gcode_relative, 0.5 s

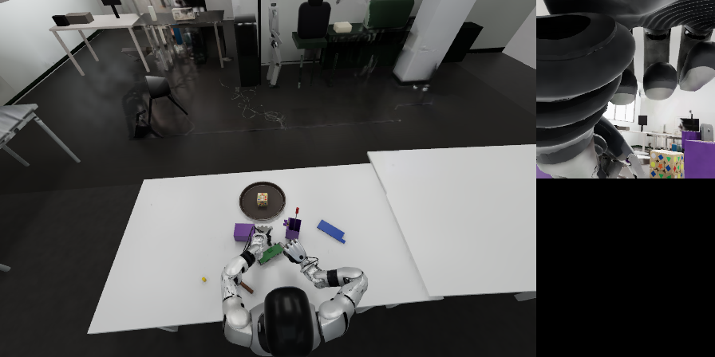R 310 -30 105, 54 48 -69, -56 -41 -72, 36, tips -8 -77 132, -9 -126 132, 4 -79 86, 19 -84 84, 33 -87 74. L 401 27 19, -7 -20 -98, 99 -14 -4, 76, tips -20 54 138, -21 146 130, -1 79 85, 14 83 83, 28 83 77. Camera -73 42 1062, 64 -2 -77, -6 -100 -2

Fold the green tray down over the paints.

T1 G91 G1 X0.0 Y0.0 Z0.0 A0.0 B0.0 C0.0 S39.3
T2 G91 G1 X-16.9 Y-10.1 Z-0.5 A-0.1 B0.0 C-0.1 S79.3
